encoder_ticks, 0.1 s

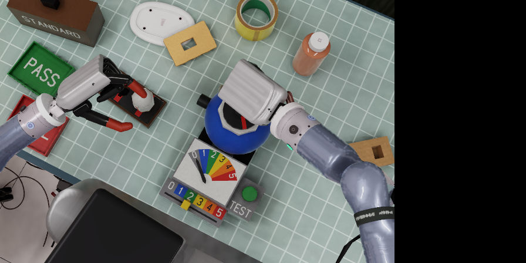R joints 68 -74 47 -61 -23 -35 -97, 492 3 257, 6 6 -100, 15 99 7, 46, tips -13 62 148, -28 121 146, -27 76 81, -46 83 80, -63 89 75. L joints -38 -81 7 -81 89 98 -40, 374 165 312, -2 -100 -5, 82 -4 57, 53, tips 14 57 146, 28 125 143, 26 80 79, 43 81 74, 61 89 69. Camera 230 -36 1109, 19 10 -98, 47 -88 0
2820,1212,2587,1354,1791,1649,942,46,-13,62,148,-28,121,146,-27,76,81,-46,83,80,-63,89,75,1617,1129,2123,1129,3057,3164,1598,53,14,57,146,28,125,143,26,80,79,43,81,74,61,89,69

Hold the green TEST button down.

2787,1291,2549,1192,1803,1795,1047,53,-13,62,148,-28,120,145,-27,76,81,-46,83,80,-63,89,75,1617,1129,2123,1129,3057,3164,1598,58,14,57,146,28,125,143,26,80,79,43,81,74,61,89,69
